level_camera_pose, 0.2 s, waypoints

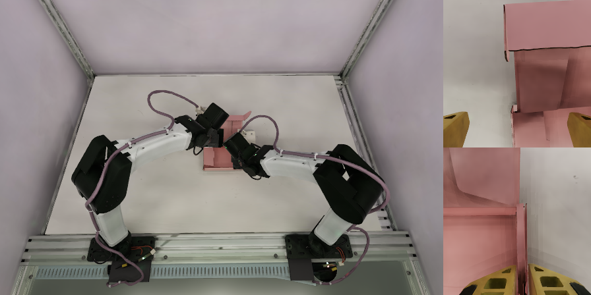R 81 812 423, -3 81 58, 100 1 4, 7. L -59 757 470, 1 85 53, 100 2 -5, 75. Camera 852, 0 87 49, 100 0 0
R520703356497581558600501504007 L485689368501585553600502495075

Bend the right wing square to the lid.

R520703356497581558600501504004 L485689369493582557600505504082
